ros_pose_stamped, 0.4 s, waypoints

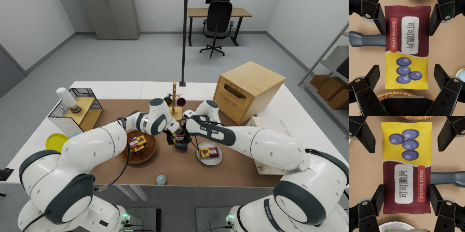R 415 -23 159, -2 41 -91, 100 3 -1, 66. L 412 40 162, 0 -20 -98, -100 -5 1, 87. Camera -81 17 964, 65 1 -76, 1 -100 -1
right_pose: {position: {x: 0.4148, y: -0.0232, z: 0.1592}, orientation: {x: -0.680, y: -0.702, z: -0.143, w: 0.154}}
right_gripper: {position: 0.0658}
left_pose: {position: {x: 0.4125, y: 0.0403, z: 0.1616}, orientation: {x: 0.721, y: -0.685, z: 0.070, w: 0.073}}
left_gripper: {position: 0.0870}

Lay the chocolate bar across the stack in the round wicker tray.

right_pose: {position: {x: 0.4149, y: -0.0234, z: 0.1592}, orientation: {x: -0.681, y: -0.702, z: -0.143, w: 0.154}}
right_gripper: {position: 0.0260}
left_pose: {position: {x: 0.4093, y: 0.0409, z: 0.1614}, orientation: {x: 0.719, y: -0.687, z: 0.073, w: 0.075}}
left_gripper: {position: 0.0876}
